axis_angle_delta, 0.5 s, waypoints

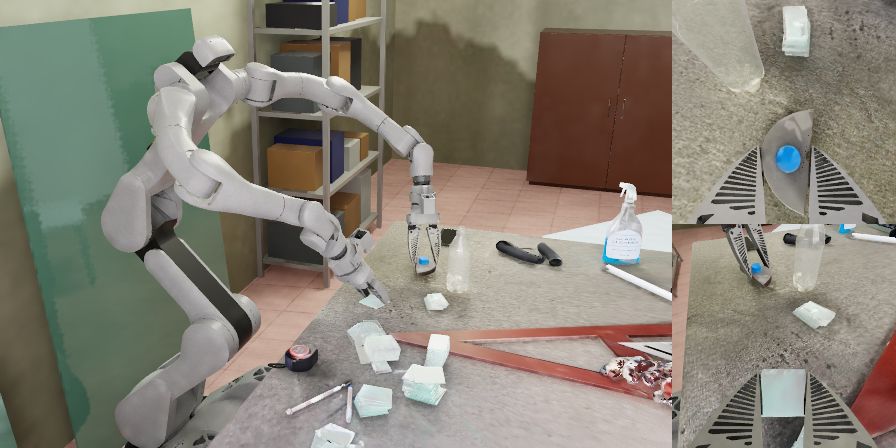R 483 -2 74, 24 60 -76, 93 -36 0, 58. L 539 359 43, 15 -29 -94, -90 -44 -1, 63. Camera 970 -1670 916, -32 88 -34, 94 34 0

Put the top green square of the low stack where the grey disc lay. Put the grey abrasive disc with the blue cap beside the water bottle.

right position: -2.2 5.5 -4.2; rotation: -0.01 0.11 0.99 6.0; gripper: 5.3
left position: 4.2 2.8 -0.1; rotation: 0.00 0.01 1.00 24.7; gripper: 5.8
